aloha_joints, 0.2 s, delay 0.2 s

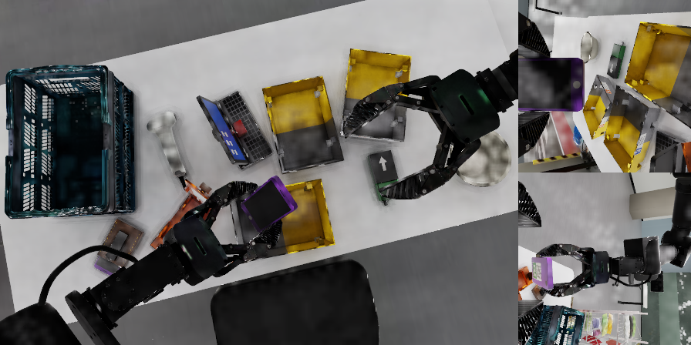R joints -35 -44 28 -90 -36 9 88, 413 -114 398, -25 93 -27, 97 26 0, 78. L joints -85 62 -108 -122 -113 -14 6, 393 18 293, 26 -79 -56, 95 33 -2, 60. Camera 384 24 853, 11 -2 -99, -25 -97 -1
[-1.482, 1.081, -1.881, -2.138, -1.973, -0.249, 0.107, 0.62, -0.613, -0.777, 0.490, -1.571, -0.621, 0.149, 1.529, 0.81]

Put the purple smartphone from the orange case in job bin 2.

[-1.449, 1.068, -1.860, -2.133, -2.001, -0.122, 0.134, 0.19, -0.637, -0.807, 0.543, -1.566, -0.660, 0.125, 1.503, 0.81]
